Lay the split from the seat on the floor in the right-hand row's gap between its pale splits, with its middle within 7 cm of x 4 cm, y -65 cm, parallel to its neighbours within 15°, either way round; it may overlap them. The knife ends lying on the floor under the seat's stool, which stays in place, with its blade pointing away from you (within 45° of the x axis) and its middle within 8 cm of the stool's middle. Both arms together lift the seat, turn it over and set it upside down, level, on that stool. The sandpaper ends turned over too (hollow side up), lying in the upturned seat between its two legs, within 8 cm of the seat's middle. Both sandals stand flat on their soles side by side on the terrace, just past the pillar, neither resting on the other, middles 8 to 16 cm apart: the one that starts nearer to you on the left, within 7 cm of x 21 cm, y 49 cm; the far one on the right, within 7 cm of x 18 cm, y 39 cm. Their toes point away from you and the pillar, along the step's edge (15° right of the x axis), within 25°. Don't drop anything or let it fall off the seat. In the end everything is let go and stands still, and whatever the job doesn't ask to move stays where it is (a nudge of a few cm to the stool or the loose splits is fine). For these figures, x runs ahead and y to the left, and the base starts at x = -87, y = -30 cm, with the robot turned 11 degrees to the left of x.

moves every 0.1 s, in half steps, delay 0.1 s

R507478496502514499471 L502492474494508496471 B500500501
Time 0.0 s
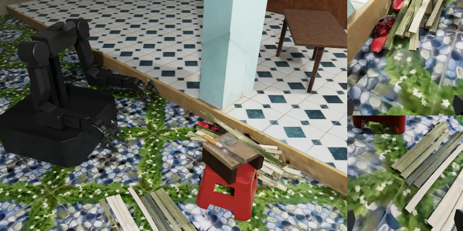C534 R427781590575556466469485406099e314754621 L470779715582555483470515406099e361754757

R518452492505526496471 L504480450490514491471
R535418499509540490483 L503474417485522486483
R551388495510550486500 L505466391480528484500
R558376495511552482500 L506464375477530482500
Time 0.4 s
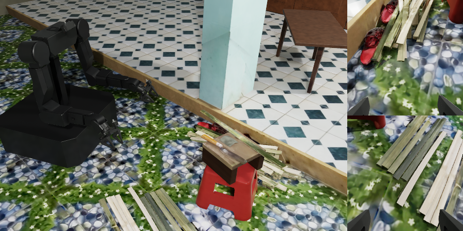C534 R427773586561560448444487418069e324755628 L470775703583545467459509409069e362754756

R552384491509552484500 L507462377477528482500
R545398489511550488500e615470516 L505470384480528486500
R546406491511548490500e617460496 L505472384480528486500
R544420492504538494500 L507474401483524487500
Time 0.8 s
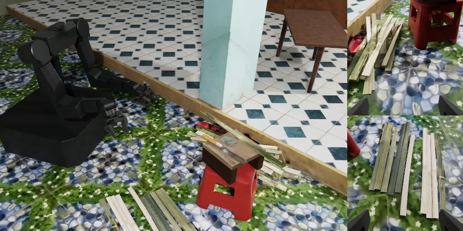C534 R432755582543560433418495443069e342752635 L471769683580530448444503417069e367754751

R540434501507532496500 L505478414484520491500
R532460513509522497500e566464488 L502486438489514493500
R525474506508516497500e544472473 L503490453492510496500
R515482495 L501494470495506497500
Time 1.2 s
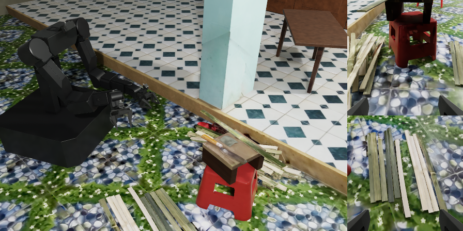C534 R438744582528563427407499464069e358745634 L471766669574519436434500425069e373753747

R511490496 L502494482
R509492501 L502494489
R509492501 L502492489
R509490501 L502490489
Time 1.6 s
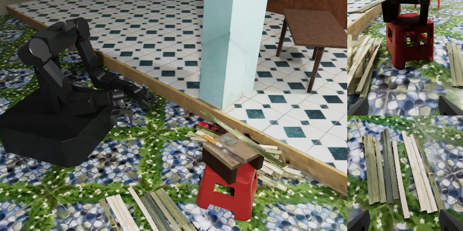C534 R438744581526563427406498465069e359744631 L471766668574519435434500425069e374752746

R509492501 L502490489
R506490500 L501492489
R504494501 L500496494
R502496499
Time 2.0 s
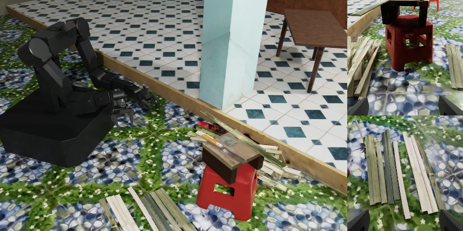C534 R439743581527562426406499465069e360744631 L471765667573518435433500425069e375752746

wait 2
B505500501
B510501503
B515502504
B519502505
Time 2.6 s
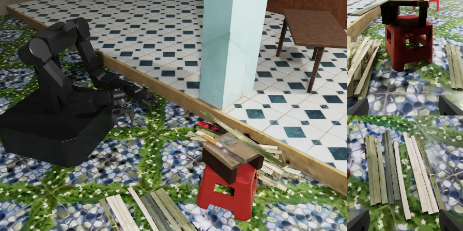C534 R439743581527562426406499465069e361744631 L472765667574518435434500425069e375752745

B520503505
B521503505
B521503505
B521503505
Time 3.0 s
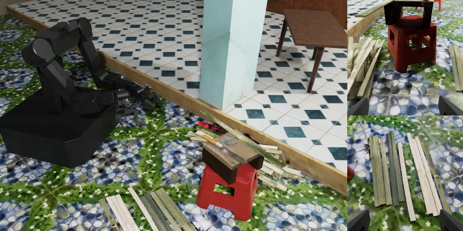C534 R445743581528562427407499464069e366744630 L477765668574518435434500425069e379752745

B521503505
B521504505
B520504505
B520504505
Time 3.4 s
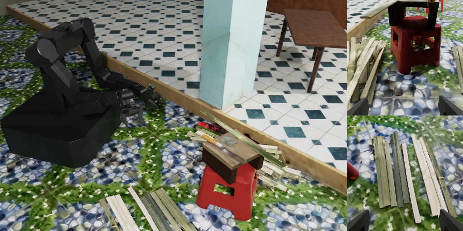C534 R451743582529562427407499463069e372744630 L482765668575518436435500424069e384752745

B520504505
B520503505
B521503505
B521503505
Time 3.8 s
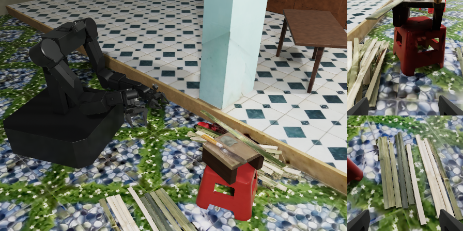C534 R457743583529562427408499462069e377744630 L487765669575518437436500423069e388752745

B521503505
B521503505
B521503505
B521504505
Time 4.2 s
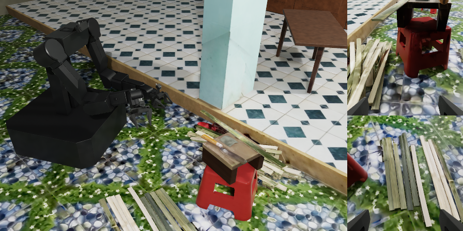C534 R463743583530562428408499461069e383744630 L492765670576518438437500423069e392752745

B521504505
B521504505
B520504505
B520503505
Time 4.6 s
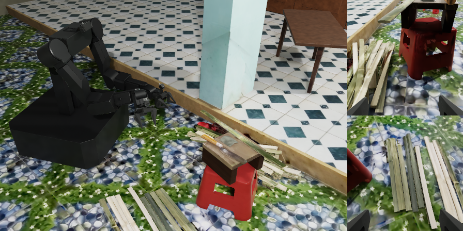C534 R470743584531562428408499460069e389744630 L498765671577518438438500422069e397752745

B520503505
B521503505
B521503504
B521503505
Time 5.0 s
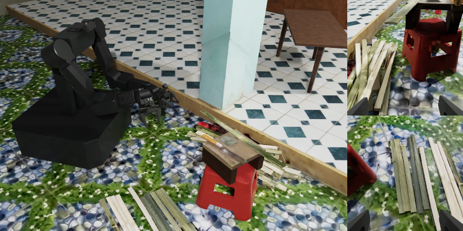C534 R475743585531562428409499459069e394744630 L502765672577518439438500421069e401752745

B521503505
B521503505
B521504505
B521504505
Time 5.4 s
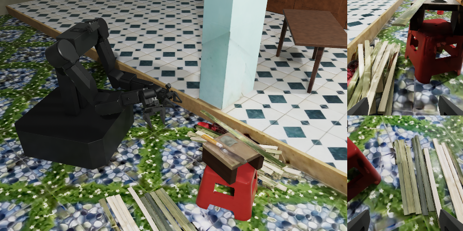C534 R481743585532562428409499458069e399744629 L508765673578518440439500421069e405752744

B520504505
B520503505
B520503505
B521503505
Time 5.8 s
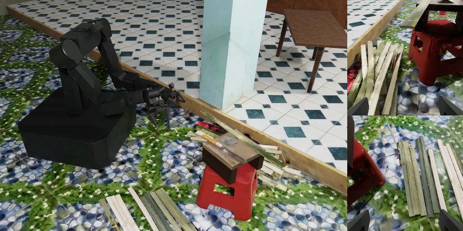C534 R487743586533562429410499457069e405744630 L513765674579518441440500420069e410752745

B521503505
B521503505
B521504505
B521504505
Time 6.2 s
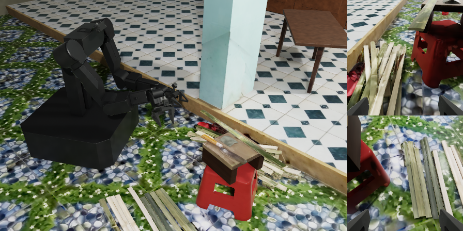C534 R494743587534562429410499456069e411744630 L518765676579518442441500419069e415752745

B521504504
B521503505
B521503505
B520503505
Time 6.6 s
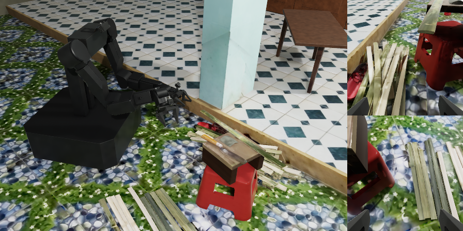C534 R500743588534562430411499455069e416744630 L524765677580518442441500419069e419752745

B520503505
B520503505
B521503505
B521503505
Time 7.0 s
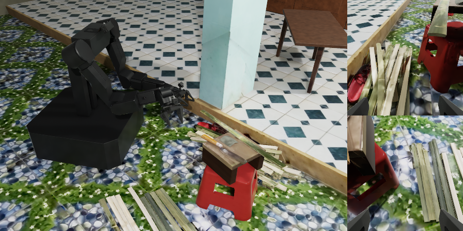C534 R506743589535562430411499454069e422744630 L528765678580518443442500418069e423752745

B521504505
B521504505
B521504505
B521503505
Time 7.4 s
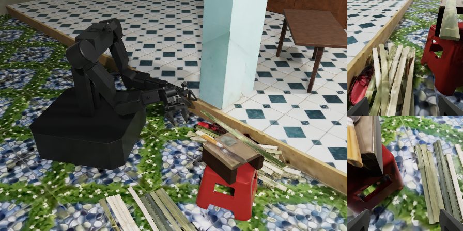C534 R512743590536562430412499453069e427744630 L534765680581518444443500418069e428752746

B521503505
B521503505
B521503505
B520503505
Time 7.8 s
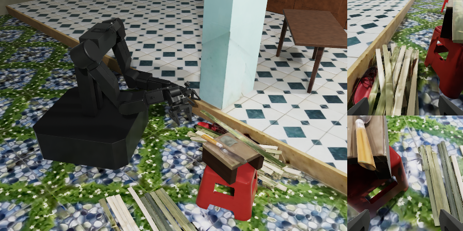C534 R517743591536562431412499453069e432744631 L538765681581518445444500417069e432752746

B520503505
B520503505
B521503505
B521504504
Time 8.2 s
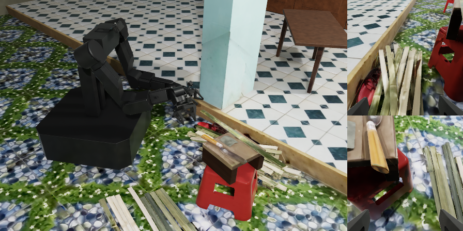C534 R523743593537562431412499452069e438744631 L543765682582518446445500417069e436752746

B521504504
B521504505
B521503505
B521503505
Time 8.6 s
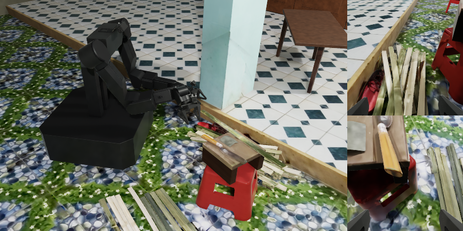C534 R529743594538562431413499451069e444744631 L548765684583518446446500416069e441752747

B521503505
B521503505
B521503505
B521503505
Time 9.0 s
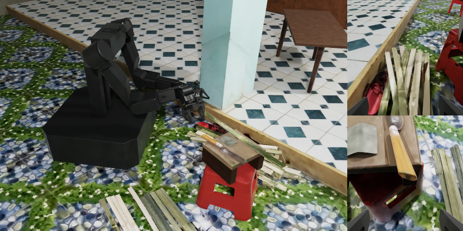C534 R534743595538562432413499450069e449744632 L553765685583518447446500416069e445752747

B521503505
B520503505
B520503505
B520504505
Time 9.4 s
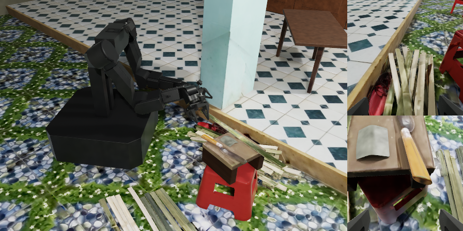C534 R541743597539562432414499449069e455744632 L558765687584518448447500415069e450752748

B521504505
B521504505
B521503505
B521503505
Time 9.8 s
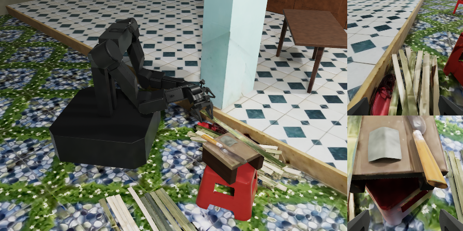C534 R546743598540562432414499448069e460744633 L563765689584518449448500415069e453752748

B521503505
B521503505
B521503505
B521503505
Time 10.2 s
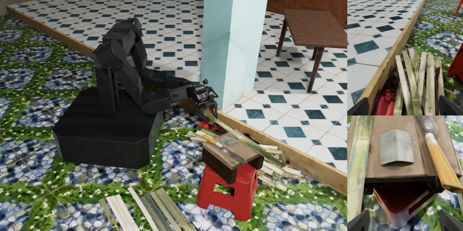C534 R553743600541562433415499447069e466744634 L568765690585518450449500414069e458752749

B521503505
B521503505
B521503505
B521503505
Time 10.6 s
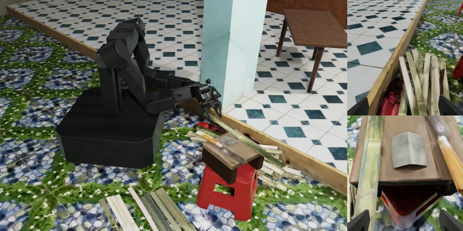C534 R558743601541562433415499447069e471744634 L573765692585518451450500414069e462752749

B520503505
B520503505
B520504505
B521504505
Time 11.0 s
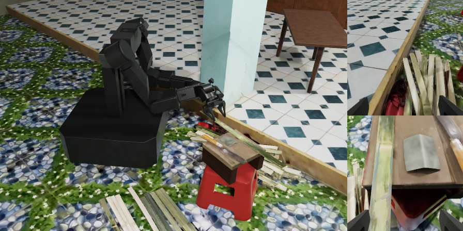C534 R564743603542562434416499446069e477744635 L578765694586518451451500413069e467752750

B521504505
B521503505
B521503505
B516502503
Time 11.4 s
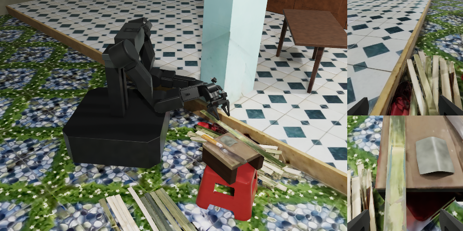C534 R569743605543562434417499445069e481744636 L582765696586518452452500413069e470752751

B511502502
B506501501
hold
hold
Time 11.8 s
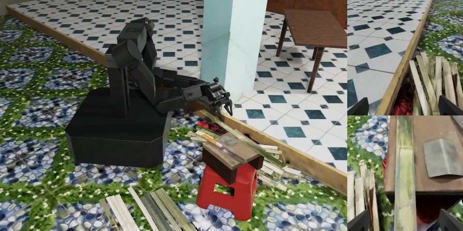C534 R573743606543562434417499444069e485744637 L585765697586518453452500412069e473752751

hold
R504524496
R505550489
R503572486e489506473
R500576484e491504467
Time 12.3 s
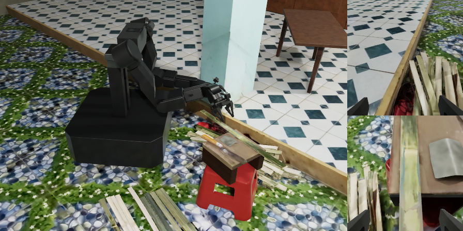C534 R575746605545561435417502444069e485744636 L585765697586518453452500412069e473752751

R498564482495498507500
R495558492
R494540501
R492524501e495502492
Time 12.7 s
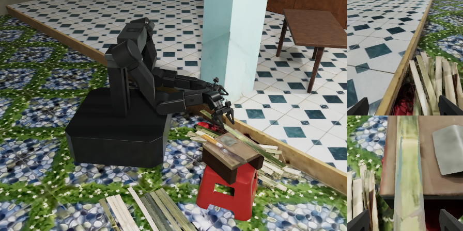C534 R576755602545561435417501444069e484744632 L585765697586518453452500412069e473752751

R494514503e497500492
R496510498
R494512501
R496510500
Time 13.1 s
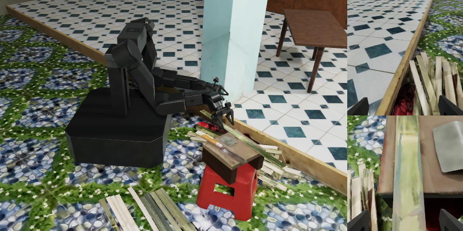C534 R576756602545561435417501444069e484744631 L585765697586518453452500412069e473752751

R496510500
R496508500
R496506500
hold
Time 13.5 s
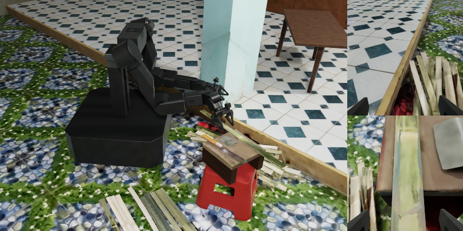C534 R575758602544562435417500444069e484744631 L585765697586518453452500412069e473752751

hold
hold
R500498500500500500460
R500498500500500500460
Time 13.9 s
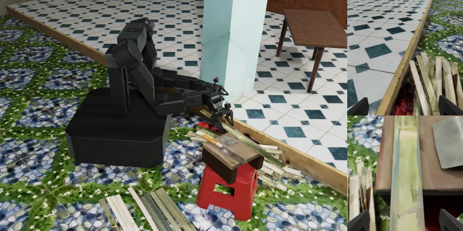C534 R575758602544562435417499444062e483744631 L585765697586518453452500412069e473752751

R500498500500500500460
R500498500500500500465
R500498500500500498468
R500498500500500498468
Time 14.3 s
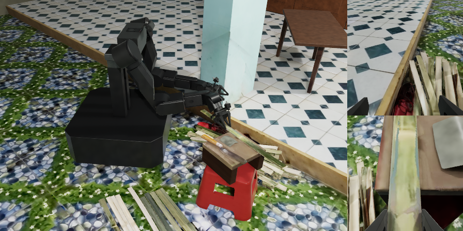C534 R575758602544562435417499444033e483744631 L585765697586518453452500412069e473752751

R500500502500500500468
R500470500
R500440500
R497412494
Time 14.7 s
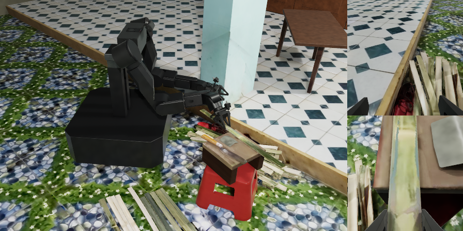C534 R574757603542563435417497444033e483744630 L585765697586518453452500412069e473752751

R493394487497500492490
R465400467497500488490e485500453
R437416454497500488490e459514452
R399444431495500490490
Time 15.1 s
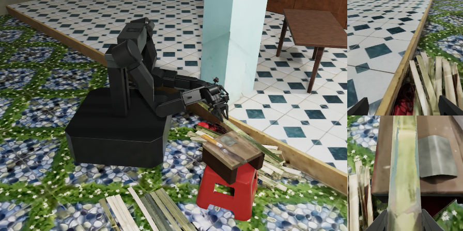C534 R567740599543563435417497444033e478745623 L585765697586518453452500412069e473752751

R373480430501500494490
R364486419499502494490e377540474
R367476414497504492490e378532485
R368482426503506488490
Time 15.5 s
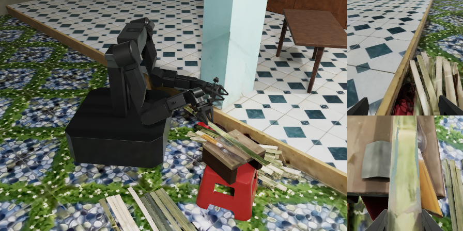C534 R545741586542564435418496443033e461750615 L585765697586518453452500412069e473752751

R369490428497502492490
R368512418493504495490
R374532422493504495490e353496492
R388566436e361492517
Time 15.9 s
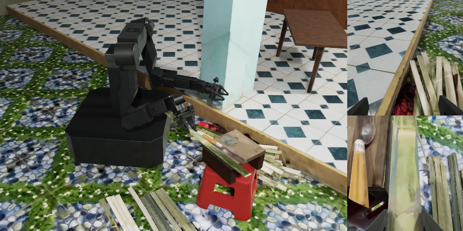C534 R518746571545562436419499442033e432751610 L585765697586518453452500412069e473752751

R394586446500508498490
R403604453502506502490
R407616451502506504490
R405622449501506506490
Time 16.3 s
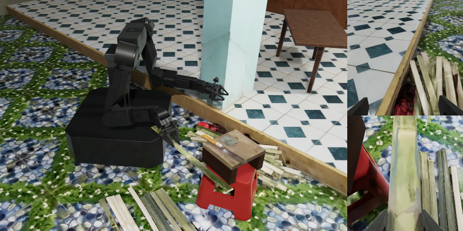C534 R501764561546560435418501442033e408748612 L585765697586518453452500412069e473752751

R403624451503508506490
R401624449503508506490
R403626449502508504490
R399626449503508506490
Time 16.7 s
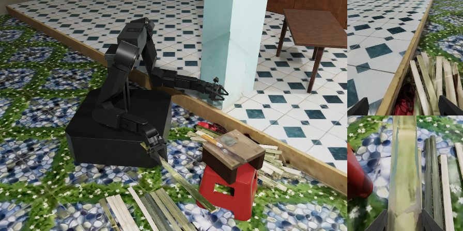C534 R487783553546560435418501443033e397744615 L585765697586518453452500412069e473752751

R397630451503508506490
R397630451503506506490
R395630448503508508490
R396620442501508508490
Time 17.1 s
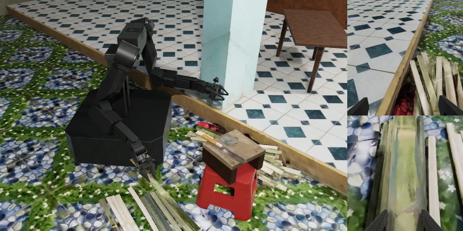C534 R469810544545561435417501444033e393742614 L585765697586518453452500412069e473752751

R402612441501508506490
R421598453502506504490
R442582461502506502490
R459556470500506502490
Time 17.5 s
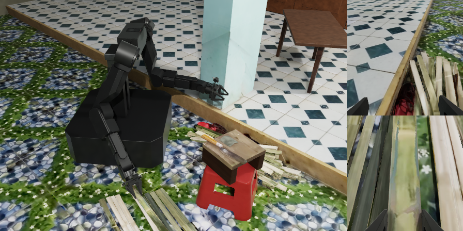C534 R454827537543562434417499444033e396741607 L585765697586518453452500412069e473752751

R472542477502506502490
R489522489
R501508492
R510498495
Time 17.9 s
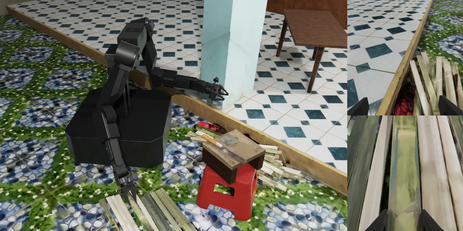C534 R447834534540563434415498447033e400741603 L585765697586518453452500412069e473752751

R516494495
R516494495
R516494495
R514494497
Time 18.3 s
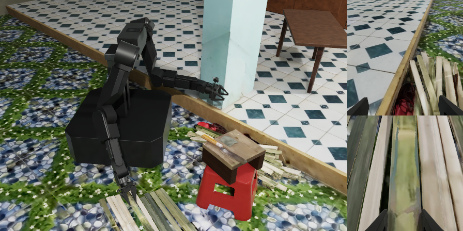C534 R448834533541563434415499447033e401741603 L585765697586518453452500412069e473752751

R508496497
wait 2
R502512500e500514500 L500514500e500514500
R502526500e500528500 L500528500e500528500
R500540500e500540500 L500542500e500540500
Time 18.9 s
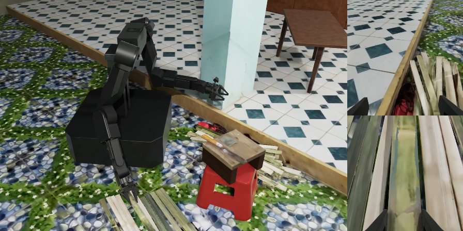C534 R449834533541563434415499447033e401742603 L585765697586518453452500412069e473752751

R500552500e500552500 L500554500e500552500
R500562500e500562500 L500562500e500562500
R500568498e500570500 L500570500e500570500
R498564498e498564500 L500568500e500564500
